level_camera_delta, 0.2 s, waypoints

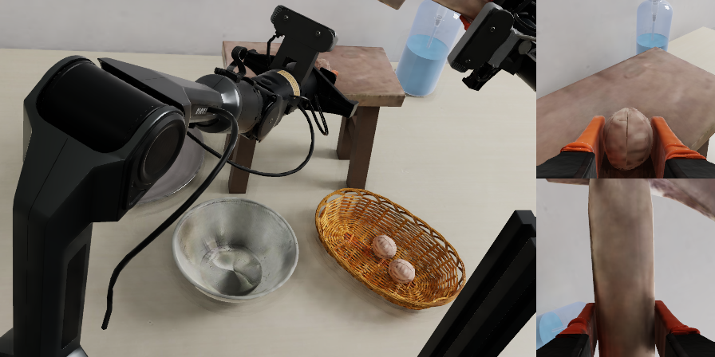R 346 382 737, -30 5 95, 31 -94 15, 38. L 143 492 699, 49 32 81, 85 3 -52, 31. Camera 704, 10 71 70, 99 -14 0

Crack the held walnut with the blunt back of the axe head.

R523479520492509538462 L500494501500500500494
